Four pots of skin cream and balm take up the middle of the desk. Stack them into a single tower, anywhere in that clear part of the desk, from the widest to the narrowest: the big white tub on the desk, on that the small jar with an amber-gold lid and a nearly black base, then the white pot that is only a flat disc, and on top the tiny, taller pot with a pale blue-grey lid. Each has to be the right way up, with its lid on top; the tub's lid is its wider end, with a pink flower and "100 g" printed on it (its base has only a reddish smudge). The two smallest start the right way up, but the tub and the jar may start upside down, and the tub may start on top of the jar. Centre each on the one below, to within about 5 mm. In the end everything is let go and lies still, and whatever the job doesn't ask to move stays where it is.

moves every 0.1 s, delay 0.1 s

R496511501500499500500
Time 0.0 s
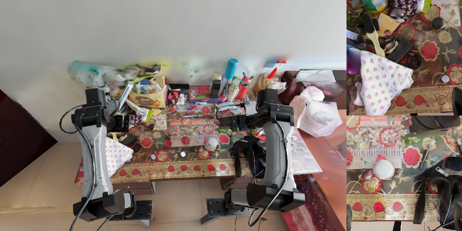C552 R578647357496590544600502506098 L437644355497587548600503501098

R491522502501498500500
R485532501501496500500
R482533498502495500500
R483531497502495500500
R483532497502495500500
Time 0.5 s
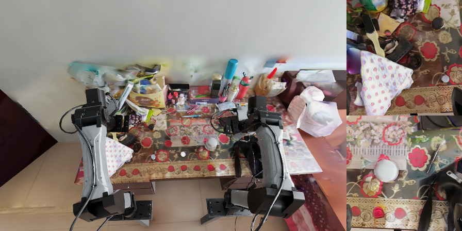C552 R574660359493590544599502511098 L437644355497587548600503501098

R482533498503495500500
R481535498503495500500
R488522497502497499500
R489522497501497499492
R488525501503496499492
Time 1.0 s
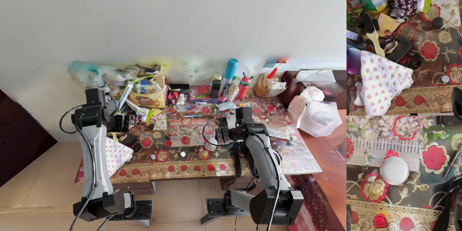C552 R567675360490589544598502518097 L437644355497587548600503501098

R485534500502495499500
R489523498501497500500
R491521499501497500500
R492519503503497500500
R491523501502497499500
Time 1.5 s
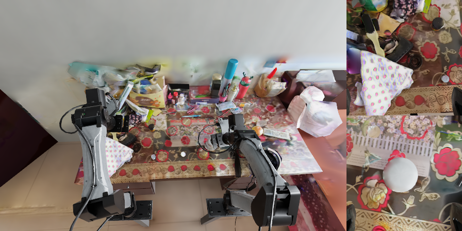C552 R563686361487588546597502524091 L437644355497587548600503501098

R492521500501497499500
R494518500500497499500
R496515501
R496514501
R497512501500498499500
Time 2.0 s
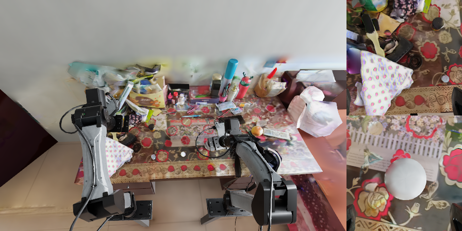C552 R561693362486587547596501527091 L437644355497587548600503501098

R497511500
R497511500500497499500
R497511501500497499500
R497509500
R498506500
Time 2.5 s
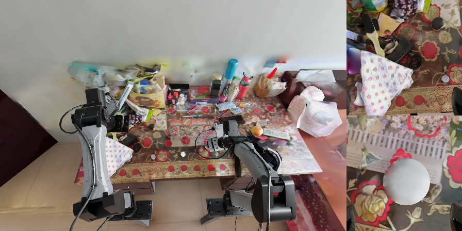C552 R561697363486587547596501528091 L437644355497587548600503501098

R498503500
R498502500
R498502500
R498502500
R498502499
R499501499
hold
